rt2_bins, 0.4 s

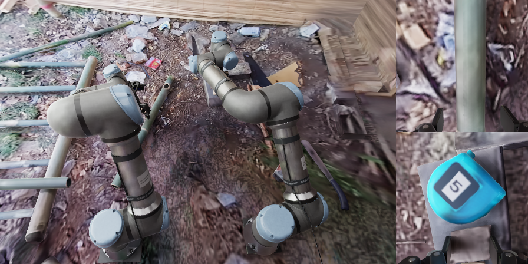R 808 -147 97, 0 0 -100, -3 -100 0, 47. L 599 252 71, -10 -30 -95, -30 -90 31, 69. Camera -196 -3 1070, 57 -3 -82, -3 -100 1

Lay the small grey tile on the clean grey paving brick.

0 128 128 126 128 128 128 236 128 128 128 128 128 128 52
